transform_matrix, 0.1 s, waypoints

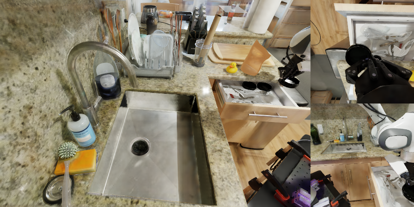R 433 -406 196, 13 -10 -99, 64 77 0, 8. Camera 264 627 680, 59 -43 -68, -58 -82 2
matrix: -0.758 0.639 0.127 0.433 0.631 0.769 -0.103 -0.406 -0.164 0.002 -0.986 0.196; gripper: 0.008

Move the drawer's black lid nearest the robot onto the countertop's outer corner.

matrix: -0.758 0.644 0.101 0.435 0.638 0.765 -0.084 -0.426 -0.131 0.001 -0.991 0.256; gripper: 0.000
